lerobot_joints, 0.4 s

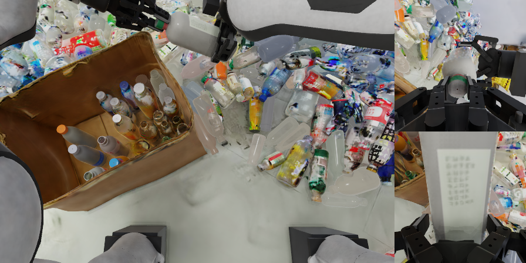R joints -5 20 38 -106 4 132 -105, 552 68 446, 1 31 -95, 100 -3 0, 85. L joints -17 11 28 -110 -58 91 -12, 556 200 524, -9 -83 -55, -1 -55 84, 26. Camera 172 104 938, 29 2 -96, 1 -100 -1
{"right_j1.pos": -5.4, "right_j2.pos": 19.8, "right_j3.pos": 38.5, "right_j4.pos": -106.3, "right_j5.pos": 3.8, "right_j6.pos": 132.1, "right_j7.pos": -104.8, "right_grip.pos": 100, "left_j1.pos": -16.6, "left_j2.pos": 11.4, "left_j3.pos": 28.5, "left_j4.pos": -109.6, "left_j5.pos": -58.0, "left_j6.pos": 90.7, "left_j7.pos": -12.3, "left_grip.pos": 30}

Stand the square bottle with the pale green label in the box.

{"right_j1.pos": -5.2, "right_j2.pos": 20.4, "right_j3.pos": 38.3, "right_j4.pos": -106.0, "right_j5.pos": 3.5, "right_j6.pos": 131.7, "right_j7.pos": -104.8, "right_grip.pos": 100, "left_j1.pos": -16.2, "left_j2.pos": 11.6, "left_j3.pos": 28.5, "left_j4.pos": -109.2, "left_j5.pos": -58.1, "left_j6.pos": 89.7, "left_j7.pos": -12.1, "left_grip.pos": 0}
